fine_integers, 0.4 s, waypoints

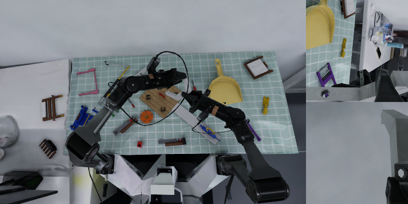R 283 -100 278, 56 80 -22, -71 60 36, 16. L 325 -76 351, 29 -85 -44, 8 -44 90, 28. Camera 0 -11 1062, 30 6 -95, 1 -100 -6
28255,-9974,27807,-5404,18236,9368,1595,32533,-7554,35116,20174,2694,2543,2779

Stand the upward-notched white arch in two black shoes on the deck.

27994,-9858,27792,-5562,18219,9399,0,31369,-4276,36957,20197,2586,2640,2902
